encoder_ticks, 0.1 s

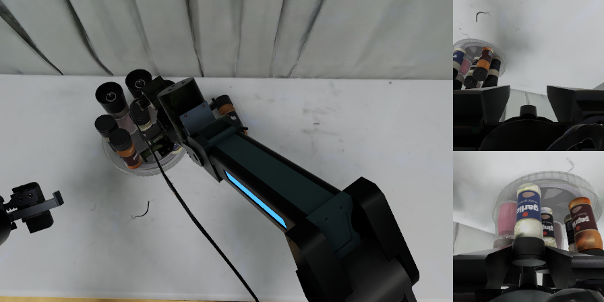R joints 37 141 105 -10 -3 -4, 499 133 111, 52 46 -72, -67 74 0, 40. L joints 6 63 48 -41 -8 -13, 282 306 247, 53 20 -82, -37 93 0, 51. Camera 149 1 719, 44 2 -90, 3 -100 -1
2463,3654,3247,1933,2008,2001,40,2117,2769,2596,1580,1952,1898,51

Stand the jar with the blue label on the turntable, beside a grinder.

2464,3654,3240,1939,2008,2001,52,2117,2769,2596,1580,1952,1898,52
